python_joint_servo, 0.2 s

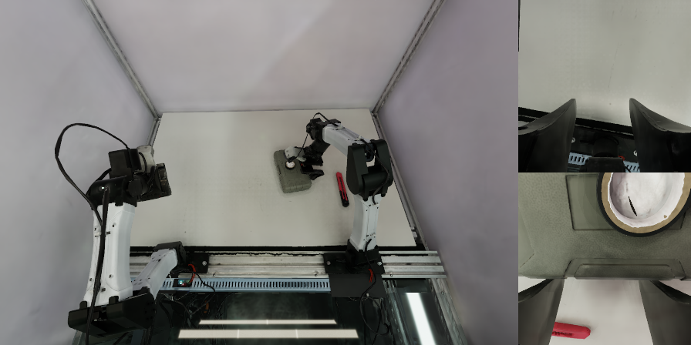R joints 14 123 92 -63 -20 -86, 375 -188 26, -11 31 -94, 98 16 -6, 80. L joints 11 53 61 -65 -2 -1, 194 345 205, 56 12 -82, 21 -98 0, 55. Camera -120 2 851, 51 2 -86, 0 -100 -3
right.servo_j([0.239, 2.139, 1.607, -1.096, -0.347, -1.493])
right.gripper.move(0.080)
left.servo_j([0.190, 0.916, 1.068, -1.137, -0.032, -0.012])
left.gripper.move(0.055)

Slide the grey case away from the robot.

right.servo_j([0.359, 2.022, 1.460, -0.812, -0.376, -0.980])
